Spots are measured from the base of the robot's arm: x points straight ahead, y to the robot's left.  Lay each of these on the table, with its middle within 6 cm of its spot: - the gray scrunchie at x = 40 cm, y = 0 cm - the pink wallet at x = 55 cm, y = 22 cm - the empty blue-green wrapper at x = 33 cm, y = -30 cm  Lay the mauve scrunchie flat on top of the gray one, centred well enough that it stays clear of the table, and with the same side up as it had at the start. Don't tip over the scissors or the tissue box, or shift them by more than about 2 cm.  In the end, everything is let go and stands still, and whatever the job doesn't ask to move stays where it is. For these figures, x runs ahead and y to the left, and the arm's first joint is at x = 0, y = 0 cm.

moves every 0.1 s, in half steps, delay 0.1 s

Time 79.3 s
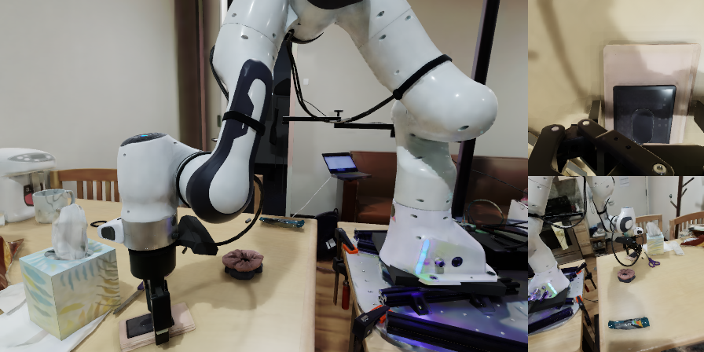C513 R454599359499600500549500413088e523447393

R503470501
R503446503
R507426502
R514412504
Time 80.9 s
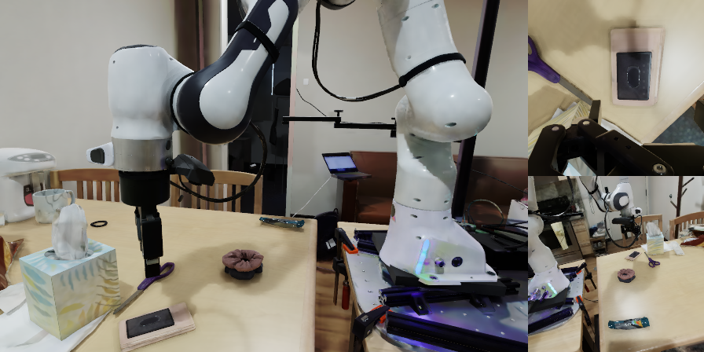C513 R452567359497600501547503412088e541430394

R516494503497496492500
R511494503498498494500
R507494502
R503496501
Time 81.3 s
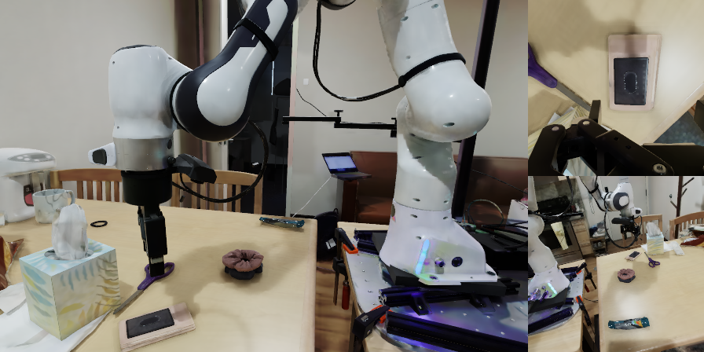C513 R454567360500600500548501413088e541430395

hold
hold
hold
hold
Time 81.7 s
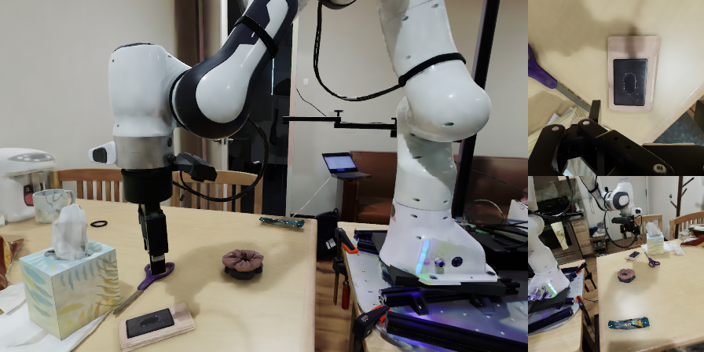C513 R454566360500600500549500413088e541430395

hold
hold
hold
hold
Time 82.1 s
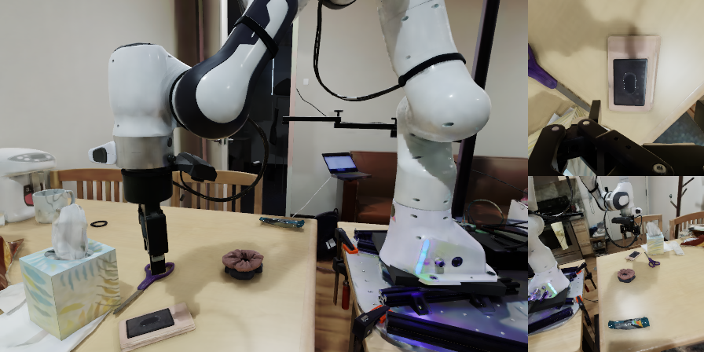C513 R454566360500600500549500413088e541430395

hold
hold
hold
hold
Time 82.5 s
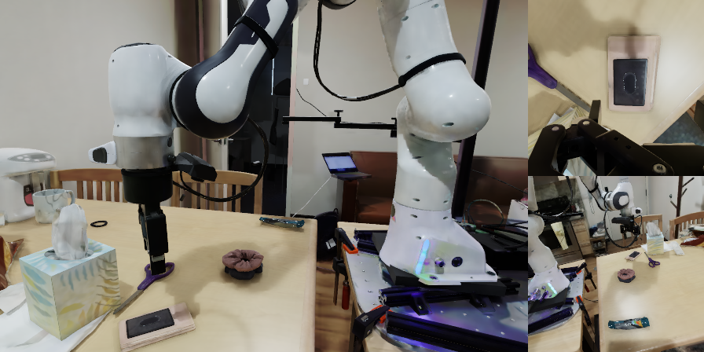C513 R454566360500600500549500413088e541430395

hold
hold
hold
hold
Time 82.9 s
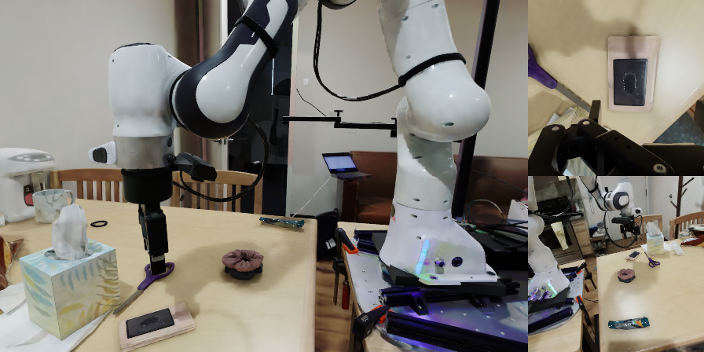C513 R454566360500600500549500413088e541430395

done
